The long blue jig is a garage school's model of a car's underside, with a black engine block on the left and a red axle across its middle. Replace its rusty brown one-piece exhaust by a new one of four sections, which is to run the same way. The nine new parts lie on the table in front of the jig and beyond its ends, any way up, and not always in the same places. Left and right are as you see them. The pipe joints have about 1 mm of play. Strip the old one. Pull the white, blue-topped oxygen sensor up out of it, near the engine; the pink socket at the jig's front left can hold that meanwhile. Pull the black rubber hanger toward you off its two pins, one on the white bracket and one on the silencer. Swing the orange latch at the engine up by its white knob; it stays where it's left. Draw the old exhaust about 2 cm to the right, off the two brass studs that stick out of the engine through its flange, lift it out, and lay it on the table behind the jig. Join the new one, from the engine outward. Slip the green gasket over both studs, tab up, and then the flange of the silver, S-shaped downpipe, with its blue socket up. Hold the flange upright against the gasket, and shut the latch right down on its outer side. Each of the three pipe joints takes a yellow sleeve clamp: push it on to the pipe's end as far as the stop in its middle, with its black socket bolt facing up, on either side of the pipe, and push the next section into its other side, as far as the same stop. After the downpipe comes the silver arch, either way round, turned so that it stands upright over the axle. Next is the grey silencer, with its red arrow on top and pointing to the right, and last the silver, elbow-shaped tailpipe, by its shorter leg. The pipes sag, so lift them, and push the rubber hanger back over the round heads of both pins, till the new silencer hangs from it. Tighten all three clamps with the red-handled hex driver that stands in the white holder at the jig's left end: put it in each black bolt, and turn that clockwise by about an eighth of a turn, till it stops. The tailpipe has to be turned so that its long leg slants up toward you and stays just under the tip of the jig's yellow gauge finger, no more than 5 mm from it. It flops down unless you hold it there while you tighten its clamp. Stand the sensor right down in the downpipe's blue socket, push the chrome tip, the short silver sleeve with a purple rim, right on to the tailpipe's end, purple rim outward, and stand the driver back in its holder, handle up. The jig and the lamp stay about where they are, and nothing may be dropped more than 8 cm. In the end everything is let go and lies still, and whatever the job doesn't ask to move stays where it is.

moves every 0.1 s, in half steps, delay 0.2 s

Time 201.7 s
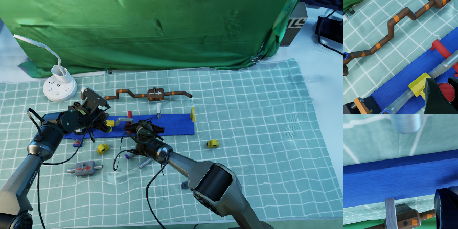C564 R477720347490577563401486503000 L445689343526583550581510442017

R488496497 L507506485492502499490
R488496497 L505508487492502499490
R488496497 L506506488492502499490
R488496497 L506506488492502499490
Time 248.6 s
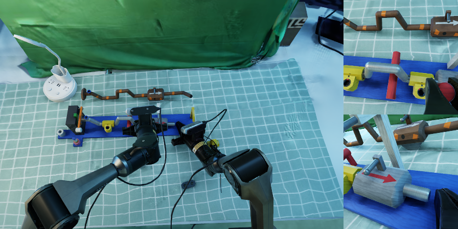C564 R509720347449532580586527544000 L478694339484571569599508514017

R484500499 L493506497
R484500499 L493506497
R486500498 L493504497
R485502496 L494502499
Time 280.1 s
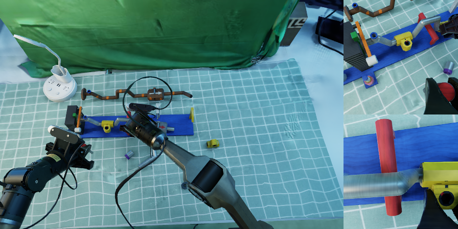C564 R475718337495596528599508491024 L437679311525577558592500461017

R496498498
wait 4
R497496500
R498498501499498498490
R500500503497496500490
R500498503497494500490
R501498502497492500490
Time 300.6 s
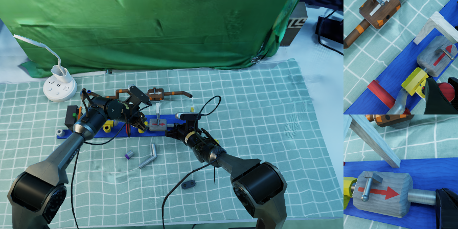C564 R507721345462566565592537517000 L478697343535590527569494428017

R494496499
R496496501
R496496501 L501502502499506498490
R496496501 L501500502500512497490
R496496501 L501500502500512497490
R494494499 L501500502500506500490
R496494501
R496496501
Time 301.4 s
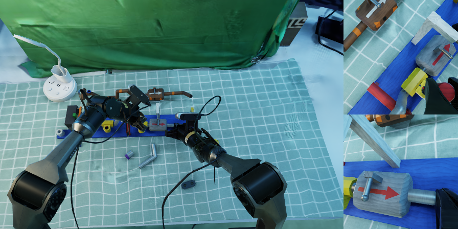C564 R507721345462566565592537517000 L478698343538589525566493425017

R496496501 L501500502503488500490
R496496501 L501500502504476502490
R496496501 L501500502503466505490
R496496501 L501500502503460505490
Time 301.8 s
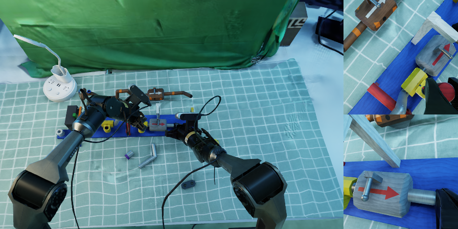C564 R507721345462566565592537517000 L478698343536590526568494427017

R496496501 L501500502503472500490
R494496499 L500498503502482499490
R494496499 L500494503503492498490
R494496499 L501494502503494498490
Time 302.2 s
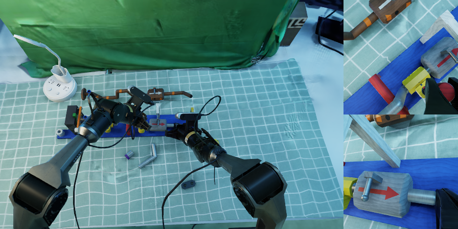C564 R507721345462566565592537517000 L478698343529590531578497438017

R496496501 L503494500503496498490
R496496501 L503494500
R496496501 L501496502
R496496501 L501496502
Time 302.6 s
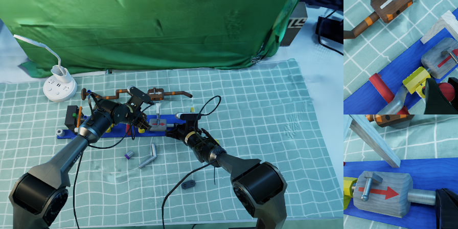C564 R507721345462566565592537517000 L478698343528590532579497438017

R496496501 L501496502
R496496501 L501496502
R496496501 L501496502
R496496501
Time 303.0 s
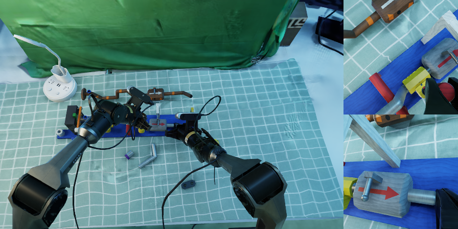C564 R507721345462566565592537517000 L477698343528590533579497439017

R496496501
R496496501
R496496501
R496496501 L501496502
R496496501 L500494503498500501490
R496496501 L500492503
R496496501 L500488503
R496494501 L500486503
R496494501 L500484503
R496496501 L502478503
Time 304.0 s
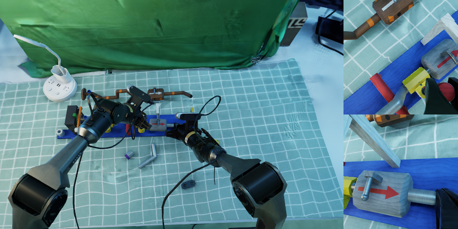C564 R507721345462566565592537517000 L478697344528590533579497439017

R496496501 L501476502
R496496501 L498486494494500502490
R496496501 L495496486491500504490
R496496501 L494506485489500505490
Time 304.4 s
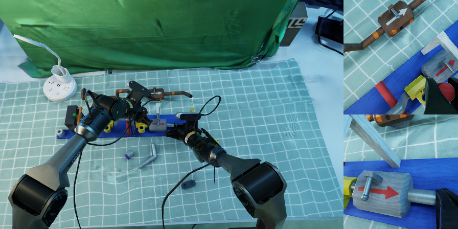C564 R507721345462566565592537517000 L479691347530588537579499439017

R496496501 L494508485489500505490
R496496501 L496512484489500505490
R496494501 L496514484489502505490
R496496501 L496516484491502504490
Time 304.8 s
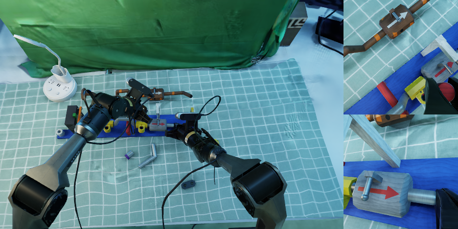C564 R507721345462566565592537517000 L479689347530588537580499439017

R496496501 L494516485491502504490
R496494501 L495514486491500504490
R496494501 L496512491492500503490
R496496501 L498508494
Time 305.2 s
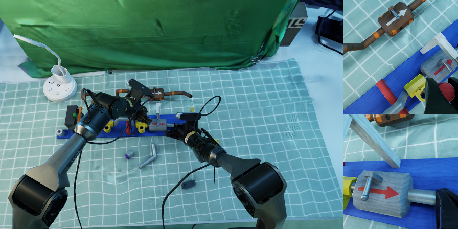C564 R507721345462566565592537517000 L478690346529589535579498439017

R496496501
R496494501
R496494501
R496496501
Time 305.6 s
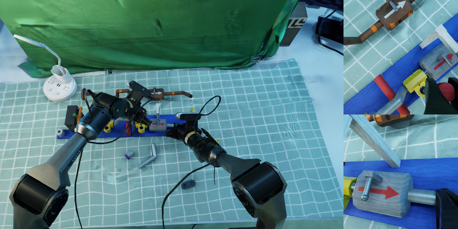C564 R507721345462566565592537517000 L478691345528590533579498439017

R500496500
R504494502
R513496501
R521498502
R531500502
R541500502
R551496495496508501500
